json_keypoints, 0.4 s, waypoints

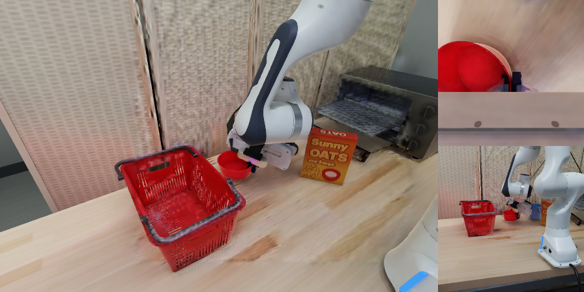R 456 73 47, 15 10 -98, -85 -49 -18, 4. Camera 6 478 502, 72 -45 -53, -54 -84 -2
{"arm": {"points": [438.2, 60.7, 164.5, 466.6, 79.0, 48.7, 446.4, 67.2, 44.3]}}

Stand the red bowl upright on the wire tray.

{"arm": {"points": [438.5, 40.2, 290.3, 466.0, 56.8, 174.3, 449.0, 46.9, 170.6]}}
